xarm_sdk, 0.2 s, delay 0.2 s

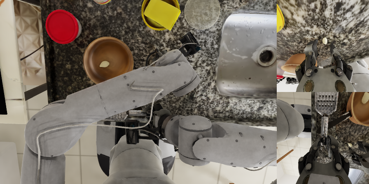R 231 -21 127, -10 41 -91, 99 10 -7, 20. L 402 -75 42, 0 0 -100, -76 -65 0, 37. Camera 472 24 767, -25 -1 -97, 4 -100 0
right.set_servo_cartesian([231.1, -20.8, 127.4, -175.8, -24.5, 93.9])
right.set_gripper_position(140)
left.set_servo_cartesian([402.1, -75.4, 42.0, -179.9, -0.2, -49.7])
left.set_gripper_position(264)

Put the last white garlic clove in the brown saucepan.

right.set_servo_cartesian([231.0, -20.6, 127.5, -175.8, -24.5, 94.0])
right.set_gripper_position(0)
left.set_servo_cartesian([399.8, -75.0, 14.2, -180.1, 0.0, -49.7])
left.set_gripper_position(241)
